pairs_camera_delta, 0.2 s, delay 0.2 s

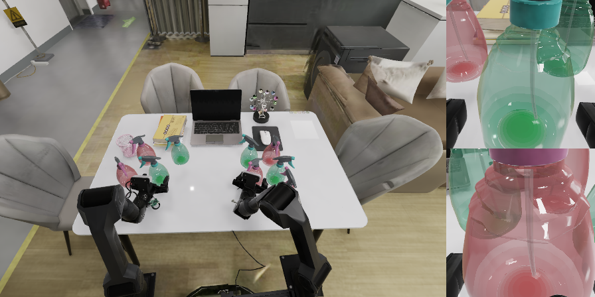R 141 138 970, 30 -45 84, 95 24 -21, 89. L -311 135 955, 11 -53 84, 99 8 -8, 89. Camera 864, 0 -66 -75

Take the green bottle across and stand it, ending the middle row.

R: position x=-5 y=-9 z=-36 rotation rx=+0.3 ry=+0.2 rz=+0.3 grip=+1 | L: position x=+3 y=-7 z=+23 rotation rx=+0.8 ry=-0.7 rz=+0.4 grip=+1
